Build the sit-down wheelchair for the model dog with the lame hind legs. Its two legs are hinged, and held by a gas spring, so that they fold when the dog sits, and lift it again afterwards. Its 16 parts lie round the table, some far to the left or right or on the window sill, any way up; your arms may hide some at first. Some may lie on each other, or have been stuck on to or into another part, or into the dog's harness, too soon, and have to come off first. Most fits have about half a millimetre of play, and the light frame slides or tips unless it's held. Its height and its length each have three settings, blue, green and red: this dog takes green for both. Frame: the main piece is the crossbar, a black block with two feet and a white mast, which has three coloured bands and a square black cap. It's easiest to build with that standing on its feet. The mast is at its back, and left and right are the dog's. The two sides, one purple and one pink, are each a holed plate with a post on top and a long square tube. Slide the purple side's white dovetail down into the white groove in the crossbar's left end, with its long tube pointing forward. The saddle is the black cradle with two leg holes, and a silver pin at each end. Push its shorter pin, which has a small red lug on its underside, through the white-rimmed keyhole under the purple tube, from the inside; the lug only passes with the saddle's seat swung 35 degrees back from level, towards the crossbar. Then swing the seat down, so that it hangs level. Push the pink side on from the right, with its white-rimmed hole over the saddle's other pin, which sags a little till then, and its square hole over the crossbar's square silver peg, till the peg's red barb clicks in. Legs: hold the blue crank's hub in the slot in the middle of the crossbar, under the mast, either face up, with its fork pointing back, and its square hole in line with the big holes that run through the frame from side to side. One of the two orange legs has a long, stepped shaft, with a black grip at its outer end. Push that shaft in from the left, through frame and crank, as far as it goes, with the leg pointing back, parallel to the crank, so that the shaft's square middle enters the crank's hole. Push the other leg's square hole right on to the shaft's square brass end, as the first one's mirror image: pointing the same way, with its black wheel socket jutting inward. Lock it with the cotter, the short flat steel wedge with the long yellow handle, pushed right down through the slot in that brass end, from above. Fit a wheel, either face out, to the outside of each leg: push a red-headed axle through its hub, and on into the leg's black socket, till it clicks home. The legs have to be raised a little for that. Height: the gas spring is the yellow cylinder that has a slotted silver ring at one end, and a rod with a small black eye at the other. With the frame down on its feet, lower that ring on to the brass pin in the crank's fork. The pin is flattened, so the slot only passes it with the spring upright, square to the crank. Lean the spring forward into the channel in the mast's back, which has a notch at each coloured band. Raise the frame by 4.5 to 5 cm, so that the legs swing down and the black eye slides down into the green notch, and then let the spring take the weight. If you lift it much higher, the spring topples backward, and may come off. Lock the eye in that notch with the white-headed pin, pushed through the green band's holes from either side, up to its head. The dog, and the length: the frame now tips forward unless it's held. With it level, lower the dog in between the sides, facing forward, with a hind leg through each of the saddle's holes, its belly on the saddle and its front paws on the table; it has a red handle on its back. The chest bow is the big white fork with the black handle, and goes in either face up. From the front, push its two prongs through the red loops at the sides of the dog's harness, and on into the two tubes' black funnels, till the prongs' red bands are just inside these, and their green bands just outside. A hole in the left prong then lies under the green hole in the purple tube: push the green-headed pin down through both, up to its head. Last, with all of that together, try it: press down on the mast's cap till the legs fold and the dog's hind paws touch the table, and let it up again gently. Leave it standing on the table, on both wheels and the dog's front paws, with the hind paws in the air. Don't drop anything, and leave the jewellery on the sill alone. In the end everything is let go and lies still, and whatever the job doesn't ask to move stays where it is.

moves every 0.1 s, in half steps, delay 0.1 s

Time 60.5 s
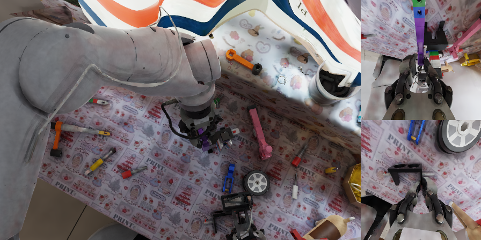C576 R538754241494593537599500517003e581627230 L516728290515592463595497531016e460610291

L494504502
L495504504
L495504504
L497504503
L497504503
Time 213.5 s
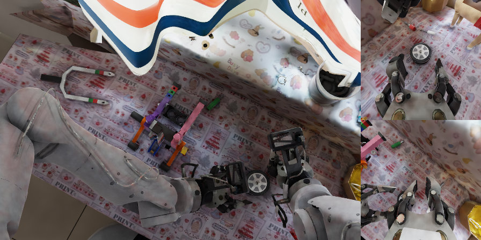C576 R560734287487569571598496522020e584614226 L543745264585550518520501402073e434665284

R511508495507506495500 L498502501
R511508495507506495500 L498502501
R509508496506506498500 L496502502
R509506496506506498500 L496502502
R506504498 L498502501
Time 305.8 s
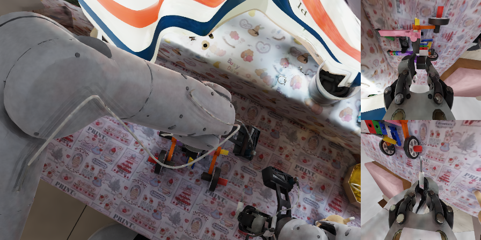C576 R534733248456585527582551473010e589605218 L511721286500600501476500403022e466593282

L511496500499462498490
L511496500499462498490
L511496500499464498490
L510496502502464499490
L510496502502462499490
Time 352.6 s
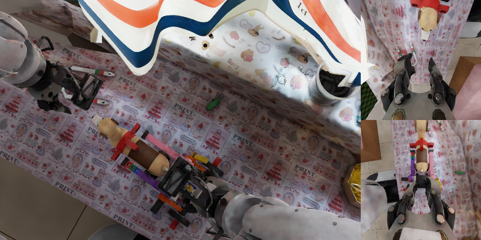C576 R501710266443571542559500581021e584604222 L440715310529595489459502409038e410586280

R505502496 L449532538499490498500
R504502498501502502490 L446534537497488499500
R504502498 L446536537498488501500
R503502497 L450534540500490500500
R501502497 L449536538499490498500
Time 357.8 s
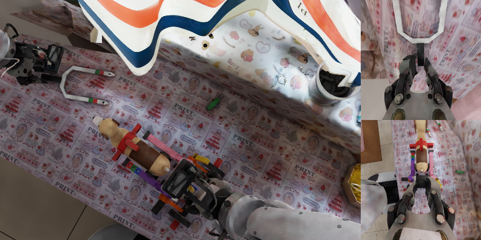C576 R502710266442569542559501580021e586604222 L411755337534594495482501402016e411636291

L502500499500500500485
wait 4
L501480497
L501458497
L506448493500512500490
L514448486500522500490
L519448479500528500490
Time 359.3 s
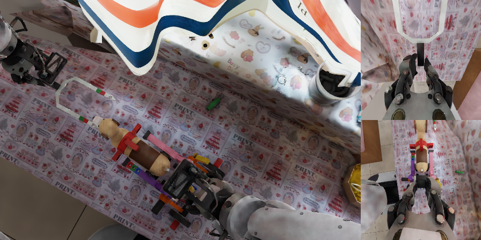C576 R502710266441569543559501581021e586605221 L417736329528595485449501414016e411614292

L531484470500516500490
L532490474500506500490
L531496474
L527498480
L521498483
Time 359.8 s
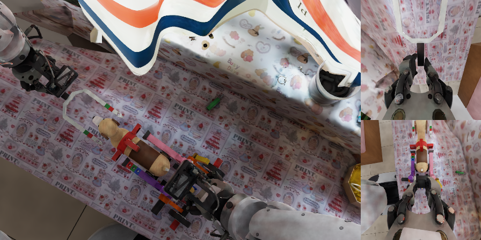C576 R502710265440568543559501581021e587605221 L425733322526595482441501419016e413607291

L513498490
L510498492
L510500492
L511500491
L510498492
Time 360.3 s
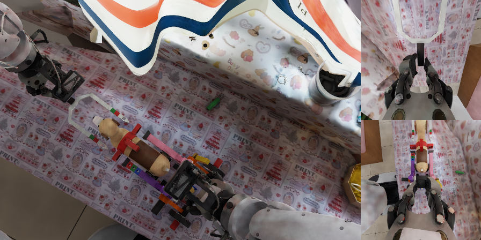C576 R502710265440568543559501581021e587605221 L428733320526595482441501419016e414605291

L510498494
L510500494
L508500492
L507498495
hold
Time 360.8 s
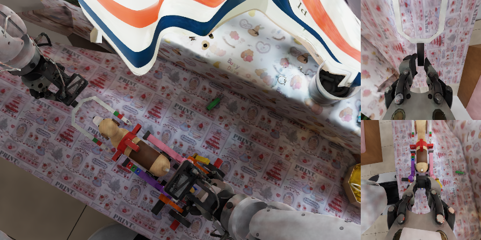C576 R502710265440568543559501581021e587605221 L430733318526595482441501419016e414604290

hold
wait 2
L503502497
L508502494
L510502492
L508500494
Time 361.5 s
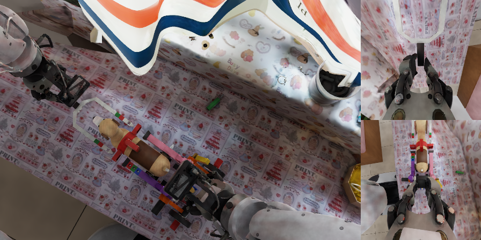C576 R502710265440568543559501581021e587605221 L431733317526595482441501419016e414604290

L508500494499500498490
L511500495
L510500494
L507500497
L509500496
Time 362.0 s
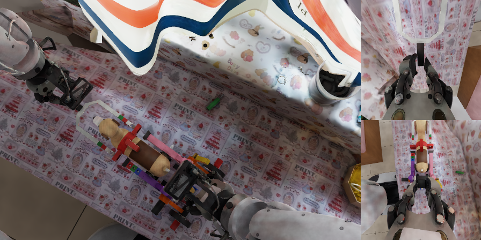C576 R502710265440568543559501581021e587605221 L433733315526595481441501419016e415603290

L511500495
L512500493
L507500495
L508500494
L511500495
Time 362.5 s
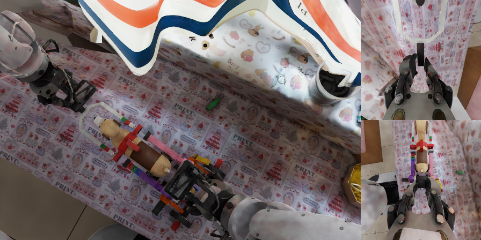C576 R502711265440568543559501581021e587605221 L435733314526595481441501419016e415603290

L512500493
L507500497
L507500497
L509500496
L510500494
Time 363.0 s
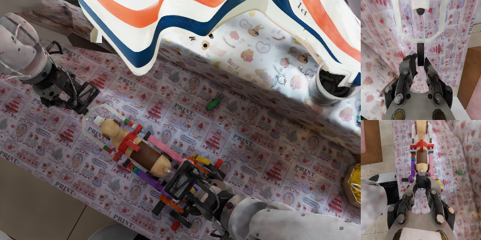C576 R502711265440568543559501581021e587605221 L437733313526595481441501419016e416602290

L510500494
L512500493
L508500494
L508500494
L510500494
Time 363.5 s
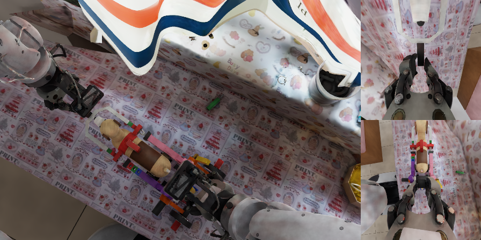C576 R502711265440568543559501581021e587605221 L439733311526595481441501419016e416602290

L509500496
L509500496
L508500494
L508500494
L509500496
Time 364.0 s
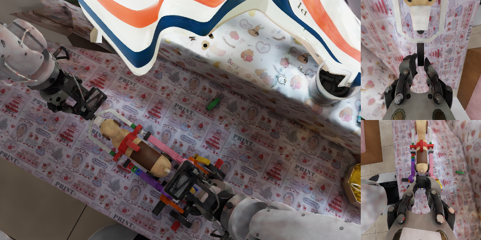C576 R502711265440568543559501581021e587605221 L440733310526595481441501419016e416601290

L511500495
L508500494
L508498494
L510498494
L512500493
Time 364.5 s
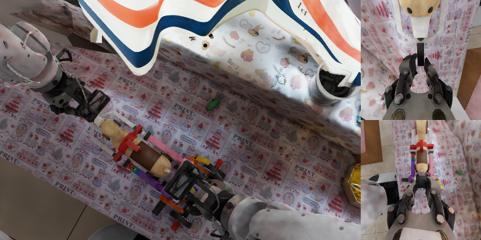C576 R502711265440568543559501581021e587605221 L442733309526595482441501419016e417601290

L512500493
L512500493
L510500494
L510500494
L512500493
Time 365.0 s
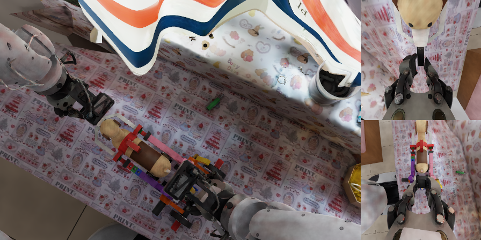C576 R502711265440568543559501581021e587605221 L444733307526595481441501419016e418601290

L512500493
L508498494
L506498498
L504500498
L504500498
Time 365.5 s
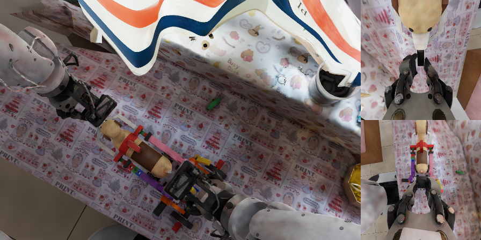C576 R502711265440568543559501581021e587605221 L446733306526595482441501419016e418600290

L504500498
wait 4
L504500498
L505500496
L505502496
L503502497
L503502497
L504502494
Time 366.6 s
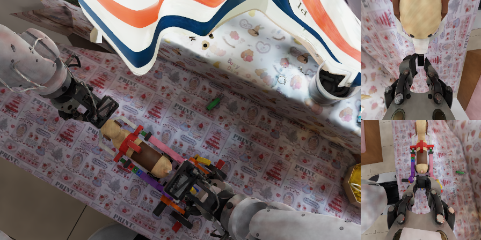C576 R502711265440568543559501581021e587605221 L447734306527595481441501419016e418600290

L503502497
hold
hold
hold
hold
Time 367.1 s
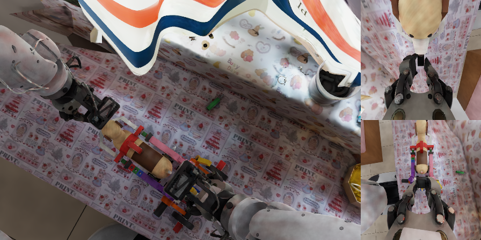C576 R502711265440568543559501581021e587605221 L447734305527595482441501419016e419600290

L501500497
L503500497
L505500496
L504500494
L504500494
L505500496
L503498497
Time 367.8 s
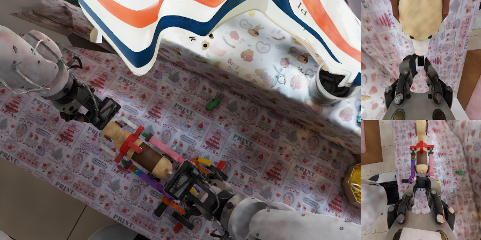C576 R502711265440568543559501581021e587605221 L448734305526595482441501419016e419600290

L502498495
L502500495
L502500495
L503500497
L503500497
L503500497
L506500498
L505502496
L504502494
L501502493499498498490
L500502494499496498490
L498502496
hold
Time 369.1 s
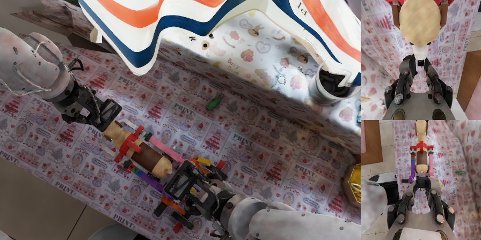C576 R502710265440568543559501581021e587605221 L449734304528594482442501419016e418601290

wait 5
L497500503
L495500504
L493500505
L492500506
L492500508
L492500508
L493500505
